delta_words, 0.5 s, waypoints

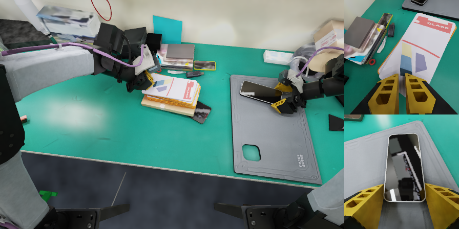R 392 543 333, -59 77 24, 39 2 92, 72. L -75 490 366, 66 73 21, 27 3 -96, 7. Camera 568, 0 90 43, 100 0 0

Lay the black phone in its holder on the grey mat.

R up 9 near 1 open 20 L left 7 down 18 near 10 tipnear 4 ccw 1 tipleft 2 close 1
